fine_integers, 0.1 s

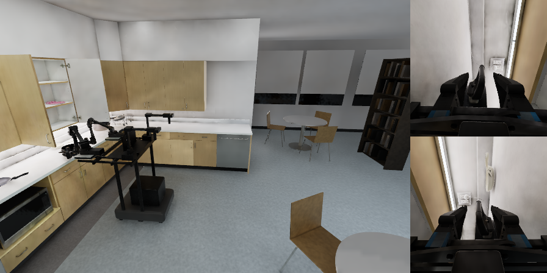R 479 -228 95, 100 -4 -1, -1 0 -100, 51. L 473 127 92, 99 10 -1, 1 0 100, 51. Camera -1610 2239 1136, 10 -94 -33, -99 -11 0
47935,-22825,9523,-12007,12462,-12306,5126,47254,12749,9195,11657,12949,12806,5124

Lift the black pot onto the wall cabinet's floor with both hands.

47815,-22861,9334,-11994,12510,-12305,5024,47335,12733,9403,11641,12939,12786,4994
